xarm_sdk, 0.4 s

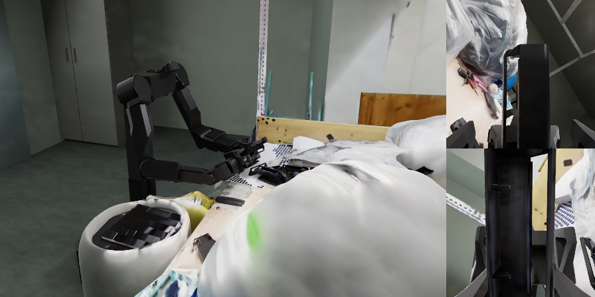R 496 -93 145, 30 94 16, 50 -1 -86, 42. L 521 -64 155, 45 -86 25, -49 0 87, 72. Camera 984 -1733 795, -32 88 -34, 94 34 0
right.set_servo_cartesian([496.4, -93.3, 144.7, -79.2, -28.3, -22.8])
right.set_gripper_position(355)
left.set_servo_cartesian([520.6, -64.1, 154.6, 73.8, -24.7, 34.5])
left.set_gripper_position(609)

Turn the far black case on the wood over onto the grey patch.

right.set_servo_cartesian([496.7, -93.5, 144.9, -79.2, -28.4, -22.8])
right.set_gripper_position(298)
left.set_servo_cartesian([528.2, -81.3, 159.6, 74.1, -24.9, 34.2])
left.set_gripper_position(613)
